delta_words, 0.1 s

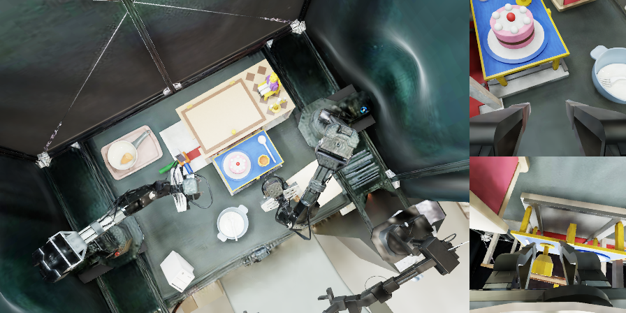R 142 1346 101, -28 60 75, -85 20 -48, 31. L -122 1305 71, 68 72 12, 18 0 -98, 35. Camera 1459, 0 99 14, 100 0 0

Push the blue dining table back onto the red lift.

R left 8 down 5 near 10 tipaway 2 cw 1 tipleft 4 close 1 L left 27 down 28 away 2 tipnear 3 ccw 2 tipleft 1 open 1
